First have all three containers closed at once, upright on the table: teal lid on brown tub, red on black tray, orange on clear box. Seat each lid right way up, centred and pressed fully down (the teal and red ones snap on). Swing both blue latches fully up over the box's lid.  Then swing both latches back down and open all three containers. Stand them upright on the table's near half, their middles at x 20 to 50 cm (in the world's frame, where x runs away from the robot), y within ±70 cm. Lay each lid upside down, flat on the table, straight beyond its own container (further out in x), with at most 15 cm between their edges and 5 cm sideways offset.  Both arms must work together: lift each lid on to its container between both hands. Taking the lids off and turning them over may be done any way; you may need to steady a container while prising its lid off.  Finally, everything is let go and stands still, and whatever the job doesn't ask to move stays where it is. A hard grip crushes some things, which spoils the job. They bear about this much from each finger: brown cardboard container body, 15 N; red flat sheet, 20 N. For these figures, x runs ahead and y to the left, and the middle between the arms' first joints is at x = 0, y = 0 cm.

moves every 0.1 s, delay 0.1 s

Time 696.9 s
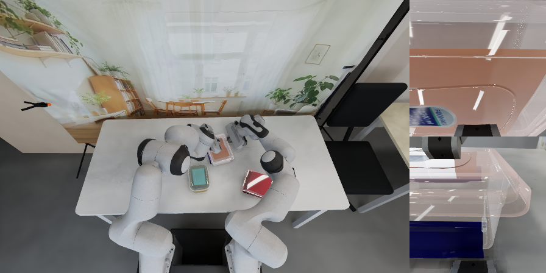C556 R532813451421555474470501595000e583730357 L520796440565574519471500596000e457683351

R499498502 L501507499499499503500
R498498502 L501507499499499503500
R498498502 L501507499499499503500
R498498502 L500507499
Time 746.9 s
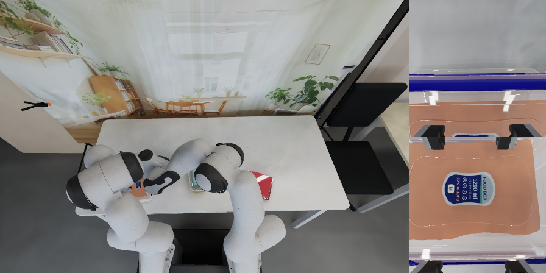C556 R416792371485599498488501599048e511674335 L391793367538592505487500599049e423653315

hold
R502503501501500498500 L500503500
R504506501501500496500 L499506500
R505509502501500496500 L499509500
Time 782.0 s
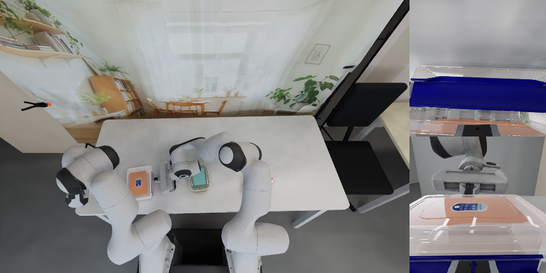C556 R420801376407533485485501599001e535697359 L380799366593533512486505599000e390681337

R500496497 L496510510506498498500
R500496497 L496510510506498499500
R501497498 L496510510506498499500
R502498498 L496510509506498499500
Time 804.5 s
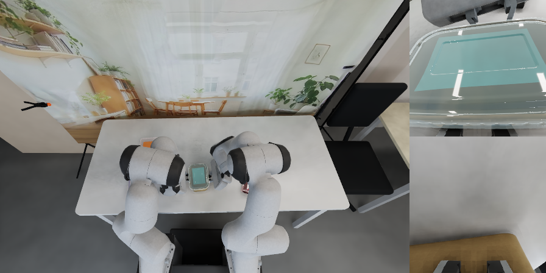C556 R502805379433572481510483402020e543665335 L472807382567571522513517402021e454663330

R478502501472500499500 L520493502527503501500
R478503503472500499500 L521491501528503500500
R478505505480500500500 L521491500522504499500
R478506506488500501500 L521492500515504497500
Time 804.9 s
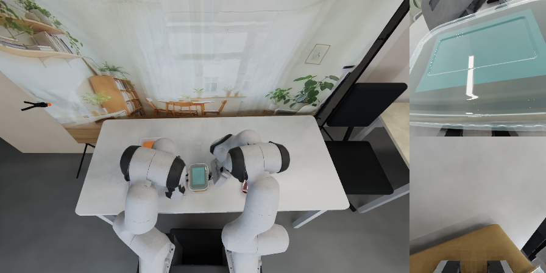C556 R502803377435566463509459409020e543666337 L472807382564567538512539409021e455662329

R478507506494500501500 L520493501510504497500
R478506507496500501500 L520493502507504496500
R480506507504500502500 L519495501499503495500
R482507508512500503500 L517496501492503494500
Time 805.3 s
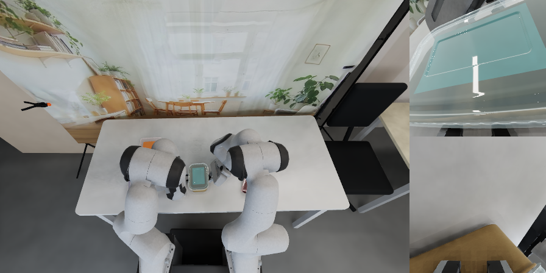C556 R502804377435564460509453412020e543667339 L472807382563566541511544411021e455662329

R484508508519500504500 L515497501485503493500
R484507506522501505500 L513498502481503493500
R486505505524501504500 L512499503479503493500
R488504504525501504500 L511501503478502493500
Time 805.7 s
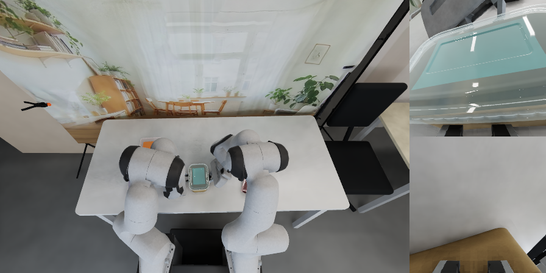C556 R502806378433568470511469405021e543667338 L472807381566569530512529405021e454662329

R491504502525500503500 L509502503477501494500
R493504501525500503500 L508504504477501494500
R494503500517500502500 L508505505484501495500e496508513
R494502500510500501500 L508505506491500496500e497508513
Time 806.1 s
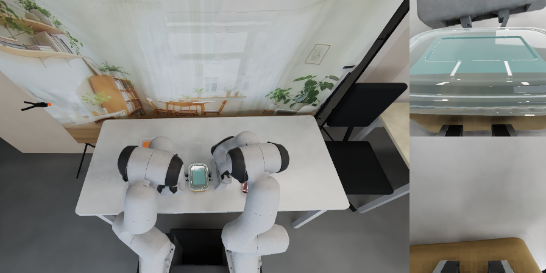C556 R501807379431571488511494401021e542665336 L472806380568572513511507401021e453662330

R494501500505500501500 L508506505495500496500
R494501500 L508506505497500496500
R494501500 L507506506498500497500
R494501500 L507506507499501497500
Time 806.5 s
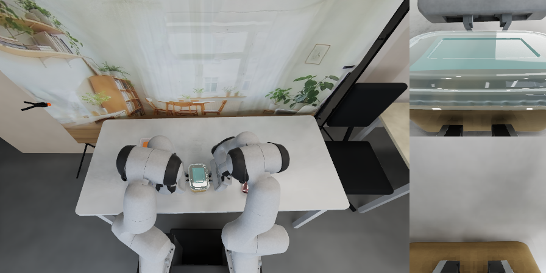C556 R501807380430571491512499401021e542665336 L472806380569572509512501401021e451662330

R494501500 L507506507499501497500
R494501500 L507506507499501497500
R494501500 L507506507499500497500
R494501499 L507506506499500497500
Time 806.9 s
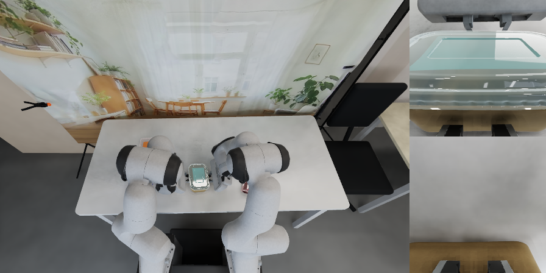C556 R501807380430571492511500401021e543665336 L472806380569572509512501401021e451662330

R495501499 L507506506499501497500
R495501499 L508506506499501497500
R496501499 L509506506500501497500
R496501499 L509505506500501497500
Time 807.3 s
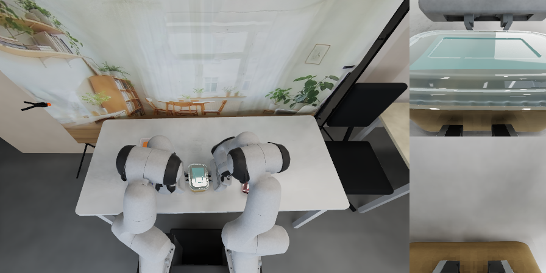C556 R501807380430571493511500401021e543665336 L471806380569572509512501401021e451662331

R497502499 L508508506500501497500
R498502499 L508510506500501497500
R498502500 L507513506500501497500
R499503500 L507514506500501497500
R504502501 L501512506500501497500
R508502502 L494509506500501496500
R512502503 L488507506501501496500
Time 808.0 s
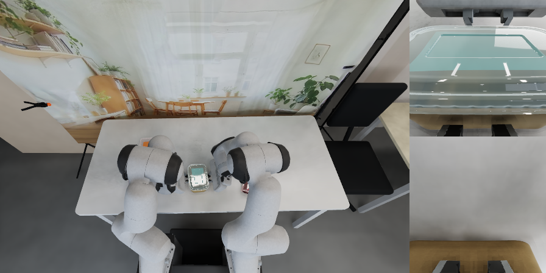C556 R501807380430571493511501401021e543665336 L471808380568573508512500401021e452663332

R516502504 L483505505501501496500
R515499504498500507500 L485501503502501490500
R512497505497500513500 L490496501503501484500
R511495506497500518495 L493493499504501479495
